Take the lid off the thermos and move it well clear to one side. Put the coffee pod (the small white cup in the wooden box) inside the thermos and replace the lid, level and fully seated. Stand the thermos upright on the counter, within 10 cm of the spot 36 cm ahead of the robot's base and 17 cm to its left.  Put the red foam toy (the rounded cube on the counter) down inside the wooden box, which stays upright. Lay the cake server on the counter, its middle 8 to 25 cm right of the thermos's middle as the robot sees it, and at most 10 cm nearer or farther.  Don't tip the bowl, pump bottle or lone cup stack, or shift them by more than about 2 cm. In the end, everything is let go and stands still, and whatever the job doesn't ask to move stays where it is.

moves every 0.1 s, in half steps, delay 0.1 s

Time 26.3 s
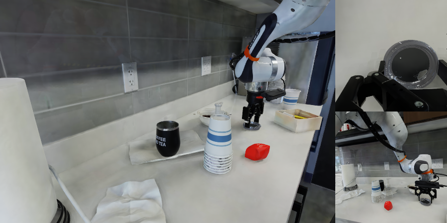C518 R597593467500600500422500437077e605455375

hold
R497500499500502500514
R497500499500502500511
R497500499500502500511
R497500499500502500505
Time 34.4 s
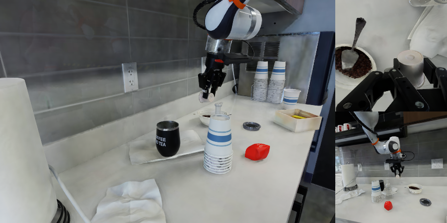C518 R538550443489599510421497439040e603436345

R390508401491504485490
R394508397492502484490
R396508396492502484490
R398508395494502483490
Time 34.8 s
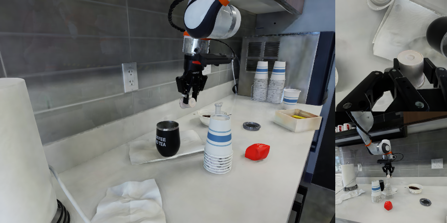C518 R517551427492600504422496437040e597437344

R406506403495502485490
R412504411495504485490
R447500443498504486490
R477496475498504486490
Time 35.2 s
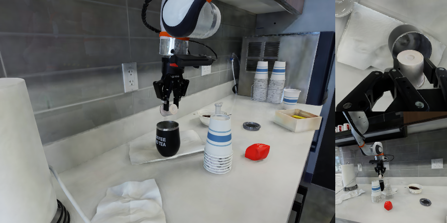C518 R500552410494600500423496436040e592439344

R504502498500506487490
R516508510503506488490
R520510510504506489490
R521506508504506489490
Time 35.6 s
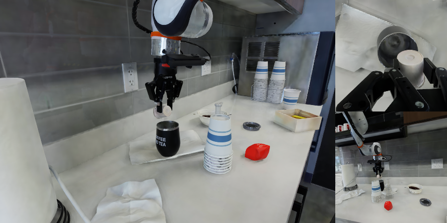C518 R497552408496600498423496436040e589440344

R519502509504506489490
R519500509505506491490
R519498509505506491490
R519498509505506491490
R519498509505506491490
R519498509505506491490
R519498509505506491490
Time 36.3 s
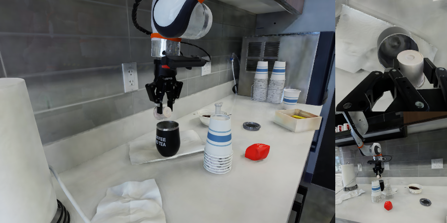C518 R497553408496600498423496436040e589440345

R519498507503504492490
R513498505502502495490
R507498501
R504498498
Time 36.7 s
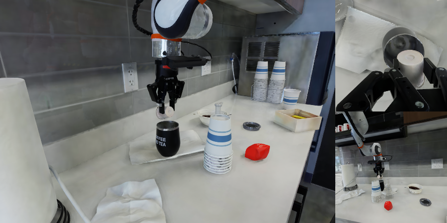C518 R499553409499600499422499438040e589440345

R504498498
R504498498
R503498496
R503498496
R503498496
R503498496
R503498496
R501498497
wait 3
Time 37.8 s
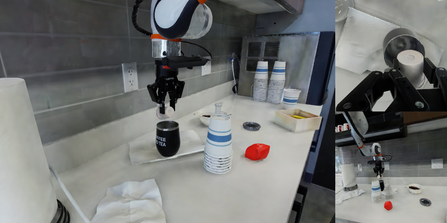C518 R499553409500600500422499438040e589440345

R503496501
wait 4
R501512497
R503528496
R503542496
R501554497
R498558501
R496560502
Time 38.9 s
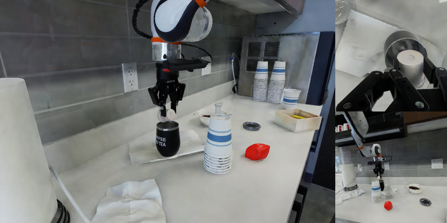C518 R500557408501600499422500438040e588441346

R495556503
R495554503
R495552503
R495550503
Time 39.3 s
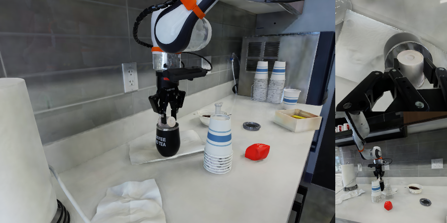C518 R500562408501600499422500437040e586443347

R495540503
R495538503
R495534503
R496534502
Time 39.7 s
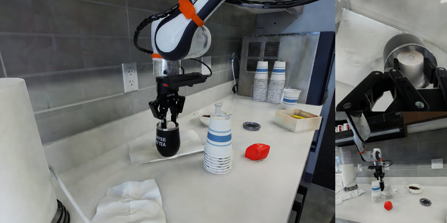C518 R500567408501600499422500437040e585444349

R496530502
R496530502
R496532502
R496534502
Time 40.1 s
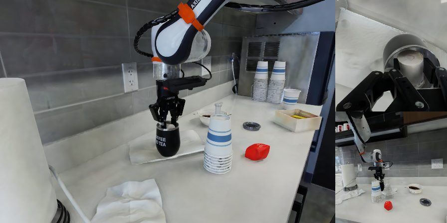C518 R500569408501600499422500437040e584445350

R496532502
R496526502
R496520502
R496516502
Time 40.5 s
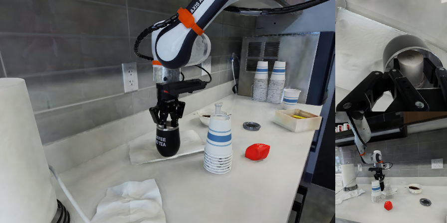C518 R500572408501600499422500437040e583446350

R496514502
R497512499
R499510498
R500504500
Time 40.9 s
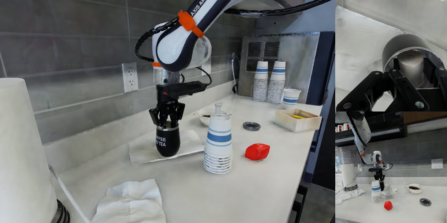C518 R499573409500600500422500438040e583446350

hold
hold
hold
R500500500500500500514
hold
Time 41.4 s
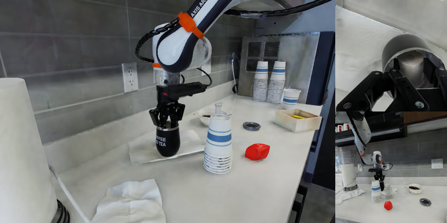C518 R499573409500600500422500438040e583446351

hold
R500500500500500500496
hold
hold
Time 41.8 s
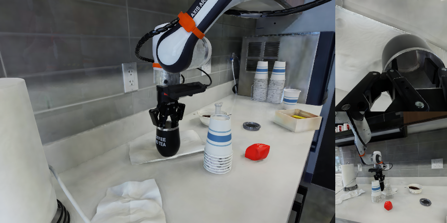C518 R499573409500600500422500438044e583446351

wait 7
R499500503
R495500504
R495480504
R495460504
R497436504
R501416502
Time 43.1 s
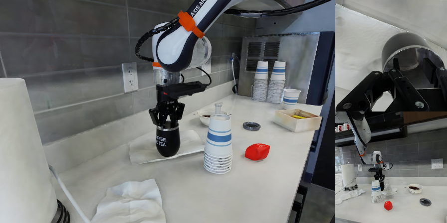C518 R499572409499600500422500438041e583445350

R504402498
R503398496
R525420519
R545442545
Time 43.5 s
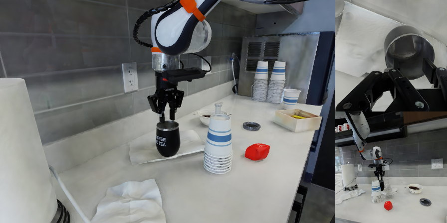C518 R499559411499600502422501438041e587442347

R584468571493500499500
R612482589493498499500
R628488595491496500500
R634488588492496502500
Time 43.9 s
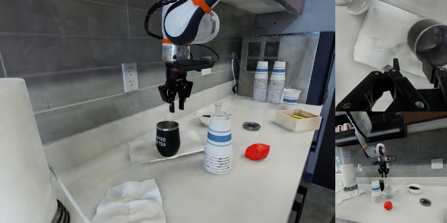C518 R510556423501600503421503439041e590441348

R634486579492494502500
R631484573493494503500
R628484570491494504500
R626484571491496504500
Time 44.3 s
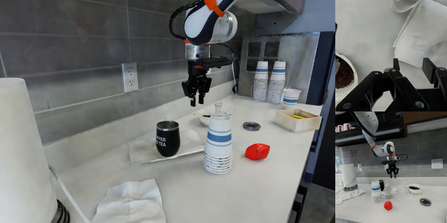C518 R531556440502600503421504439041e596440351

R627486573492496506500
R623488575492494506500
R624496572492494506500
R622504573492494506500
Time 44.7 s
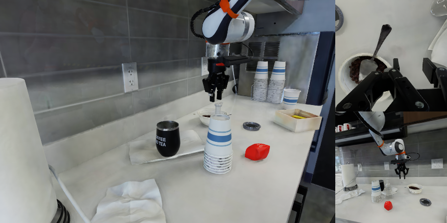C518 R552555453503600503420504440041e601440354

R623526564492494506540
R624544557492494506540
R620566543494494505540
R617580538494496507534
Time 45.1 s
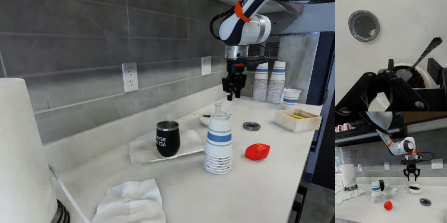C518 R574558462503600501421504439059e605441358

R608586529497496508525
R602590521497496508515
R574584512498494510505
R545578507500494509500
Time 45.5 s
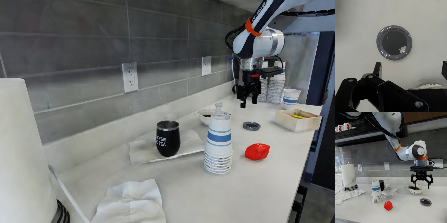C518 R593571466504600500420503439089e608445364

R515560504500496509500
R497542504499496507500
R490522502499496507500
R488508503499496507500
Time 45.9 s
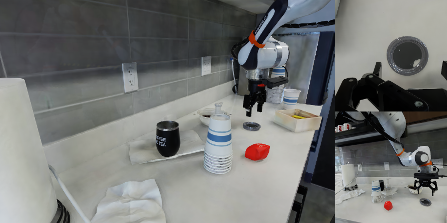C518 R598580467503600500421503439089e609448369

R486500504500496509500
R486498504500496509500
R486498504500496509500
R488498503499496507500
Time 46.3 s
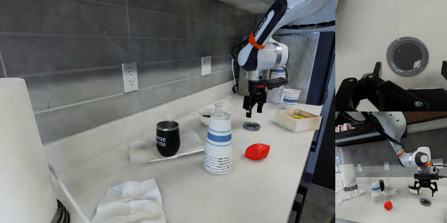C518 R598581467503600500421503439089e608449369

R488498503499496507500
R491498504501496506500
R491498504501498506500
R491498504
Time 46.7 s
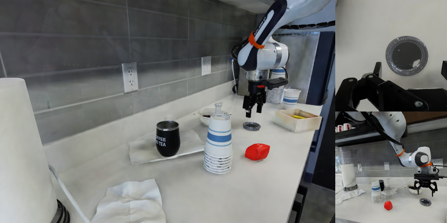C518 R598581467502600500421502439088e608449369

R492500502
R492500502
R492500502
R494500501
R494500501
R494500501
R494500501
R494500501
R494500501
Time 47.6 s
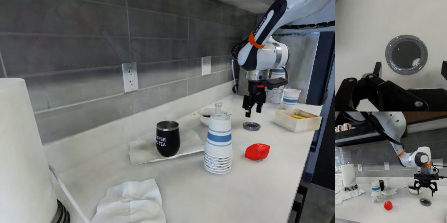C518 R598581467501600500421501439088e608449369

R496500502
hold
hold
hold
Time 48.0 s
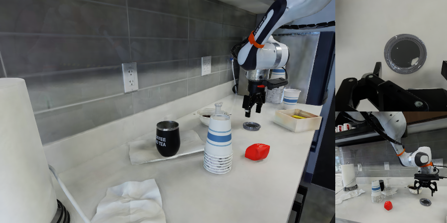C518 R597581467500600500422500438088e609449369

hold
R498520501
R499536503
R499544503
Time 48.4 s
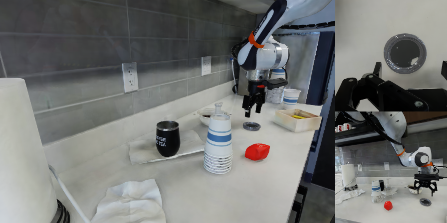C518 R597582467500600500422500438088e609449370

R501548502
R501544502
R499536503
R499524503
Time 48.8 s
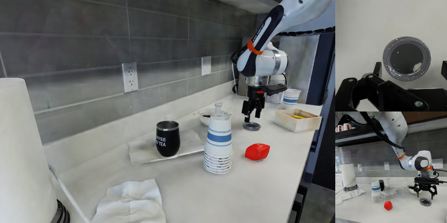C518 R597588467500600500422500438088e608452373

R500520504
R498518505
R500520504
R498522505
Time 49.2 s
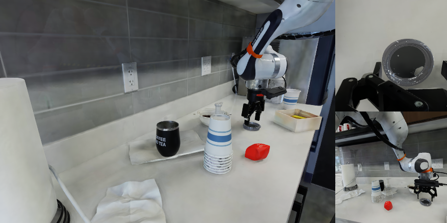C518 R597590466500600500422500438088e608453374

R500522504
R499516507
R499510507
R499504507
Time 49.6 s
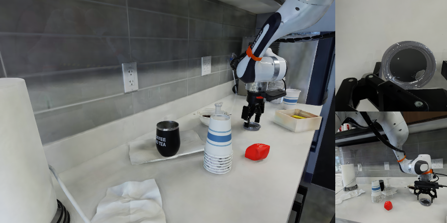C518 R597593466500600500422500438088e608454375

R499502507
R499502507
R500502504
R500502504
R500504504
R500504504
R498504505
R498504505
R498504505
R500504504
R500502504499500498460
R500502504499500498460
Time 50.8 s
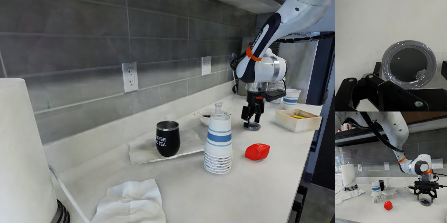C518 R597593467500600500422500438085e608454375

R500502504499500498460
R499504503499500498460
R496484502499500498460
R495466503499500498460
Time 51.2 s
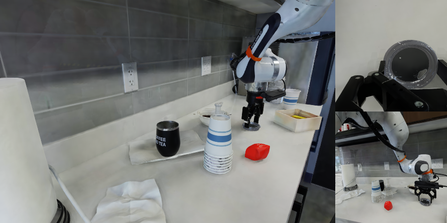C518 R597593467500600500422500438077e608454375

R474434501
R454406495
R429376489
R411360484
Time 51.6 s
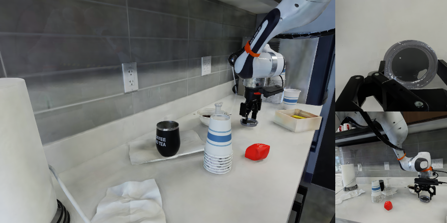C518 R593587469499600501422500437077e607453373

R402354480
R403358477496504495490
R399376468497504493490
R394392463497504493490
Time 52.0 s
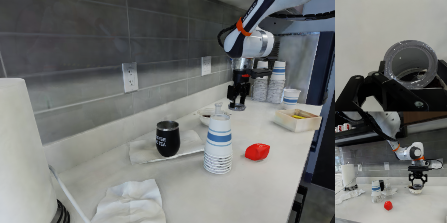C518 R576567468496600501423498436077e604447365

R386422450498504492490
R379444440498504490490
R377468430499504489490
R376484423499504489490
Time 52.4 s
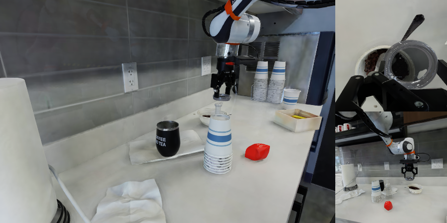C518 R556555462496600500423497436077e601444360

R381492416499504489490
R386494412500506491490
R394494406500506491490
R400492399500506491490
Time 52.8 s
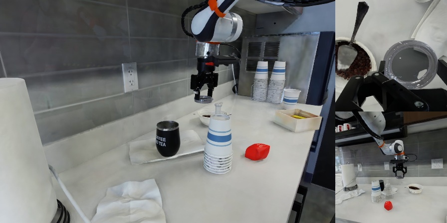C518 R534555450496600499423496436077e595443357

R409490390502506490490
R414488383502506490490
R422486375502504490490
R426482371504504489490
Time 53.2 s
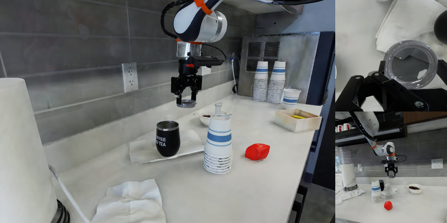C518 R515555435496600498423496436077e591443353

R435482376504504489490
R443482383505506491490
R462494405505506491490
R479504426505506491490
